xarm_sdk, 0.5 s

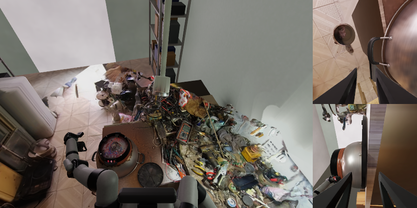R 185 -57 4, 93 37 1, 1 -1 -100, 44. L 447 509 102, 15 -30 -94, -9 -95 28, 30. Camera -128 -4 1200, 70 -4 -71, -2 -100 3
right.set_servo_cartesian([184.5, -57.4, 3.7, -89.5, -0.7, -68.2])
right.set_gripper_position(412)
left.set_servo_cartesian([446.8, 509.0, 102.0, 163.3, -9.8, -2.7])
left.set_gripper_position(283)

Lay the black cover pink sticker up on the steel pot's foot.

right.set_servo_cartesian([199.6, -47.3, 3.9, -89.9, -0.1, -67.9])
right.set_gripper_position(0)
left.set_servo_cartesian([446.8, 509.0, 102.0, 163.4, -9.7, -2.8])
left.set_gripper_position(287)
